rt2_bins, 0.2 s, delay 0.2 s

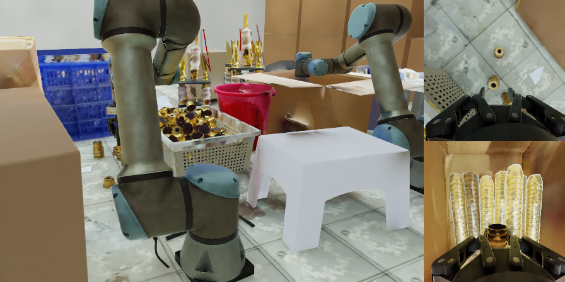R 664 -462 89, 0 0 -100, -4 100 0, 46. L 633 433 116, 0 0 -100, 71 71 0, 63. Camera -580 765 541, 82 -47 -32, -50 -87 0

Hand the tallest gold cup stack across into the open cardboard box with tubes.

0 128 128 130 128 127 128 0 126 127 116 129 129 128 0
